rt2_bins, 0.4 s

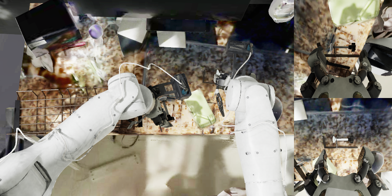R 583 -245 67, 53 -3 -85, -6 -100 0, 100. L 483 -42 36, 16 -41 -90, -93 -36 0, 101. Camera 187 -12 1055, 30 2 -95, 7 -100 0

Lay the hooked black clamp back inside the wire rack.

0 128 128 128 128 128 128 41 130 124 120 128 128 128 40
